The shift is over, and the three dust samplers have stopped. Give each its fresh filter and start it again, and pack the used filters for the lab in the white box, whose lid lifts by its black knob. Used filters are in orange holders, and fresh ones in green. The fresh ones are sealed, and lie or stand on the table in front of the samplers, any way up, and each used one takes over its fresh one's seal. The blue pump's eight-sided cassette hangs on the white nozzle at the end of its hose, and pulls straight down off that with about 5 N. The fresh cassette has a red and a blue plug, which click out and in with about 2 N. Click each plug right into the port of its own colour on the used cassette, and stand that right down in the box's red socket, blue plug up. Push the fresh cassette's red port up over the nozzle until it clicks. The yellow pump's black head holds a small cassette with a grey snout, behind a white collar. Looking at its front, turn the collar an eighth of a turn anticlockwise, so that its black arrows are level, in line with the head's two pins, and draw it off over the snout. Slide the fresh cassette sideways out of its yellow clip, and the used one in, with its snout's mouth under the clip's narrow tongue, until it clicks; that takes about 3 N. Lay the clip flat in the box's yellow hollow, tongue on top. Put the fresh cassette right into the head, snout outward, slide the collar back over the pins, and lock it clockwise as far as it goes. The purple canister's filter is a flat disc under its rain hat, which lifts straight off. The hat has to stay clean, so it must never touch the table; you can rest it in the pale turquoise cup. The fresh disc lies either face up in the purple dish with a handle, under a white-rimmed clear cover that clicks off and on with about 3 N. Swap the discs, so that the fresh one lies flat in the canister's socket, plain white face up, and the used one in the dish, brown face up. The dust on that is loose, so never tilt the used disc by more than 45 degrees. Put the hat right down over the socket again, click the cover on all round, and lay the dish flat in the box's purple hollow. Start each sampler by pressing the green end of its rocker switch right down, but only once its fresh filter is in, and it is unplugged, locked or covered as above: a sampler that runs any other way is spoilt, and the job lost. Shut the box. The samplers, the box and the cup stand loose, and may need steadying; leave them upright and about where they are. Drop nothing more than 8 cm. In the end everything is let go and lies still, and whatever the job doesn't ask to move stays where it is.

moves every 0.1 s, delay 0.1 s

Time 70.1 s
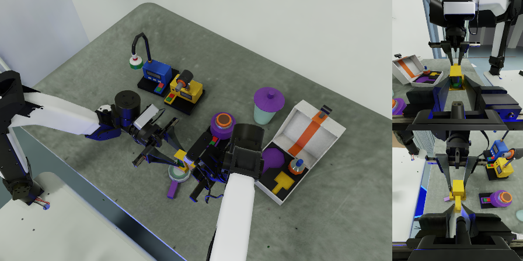C561 R498670315453581535559500580012 L491668320579508440439501421032

L501501502500498501476
L501500502500499501487
L500500501500500500492
L500500500500500500492
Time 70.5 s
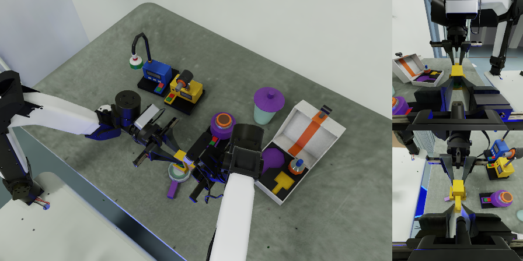C561 R498670315453581534559501580012 L492669320580508440440500420016

L500499500500500500492
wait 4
L498501502
L495502504
L493502506
L492504506
R502501499 L488506509
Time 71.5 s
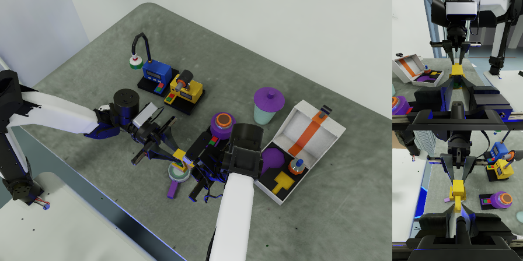C561 R497670315452580535559500581012 L490668321580508440440500420016

R503501499 L485507512
R502501499 L483507513
L483506511
L489504505
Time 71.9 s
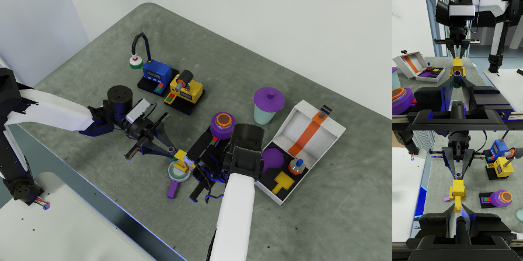C561 R498670315453581535560500580012 L485670326580508441441500419016

L495502501
L498501499
L498501499
L498502499
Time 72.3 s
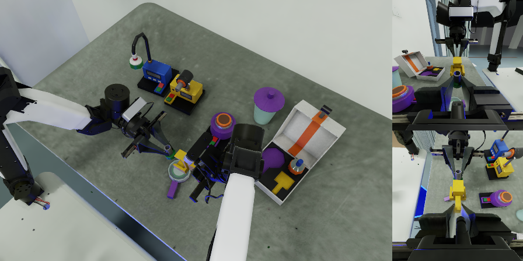C561 R498670315453581535560500580012 L483671327580508441441500420016

L499502499
hold
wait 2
L494510515501491502490
L489519530501481504490
